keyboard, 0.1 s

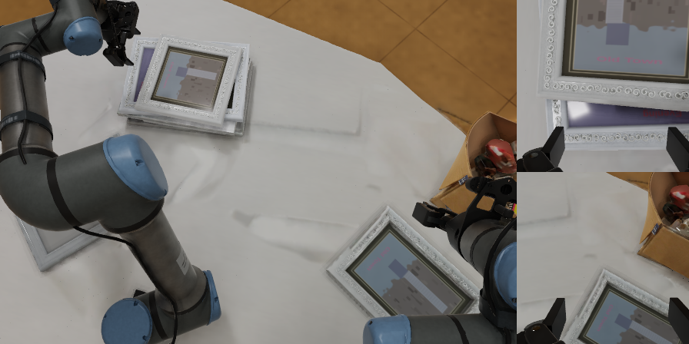R 354 734 161, 14 88 46, 96 0 -28, 88. L -345 950 674, 23 97 10, -15 14 -98, 88. Camera 1148, 0 95 31, 100 0 0

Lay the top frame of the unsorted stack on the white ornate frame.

L> f4 w2 e1
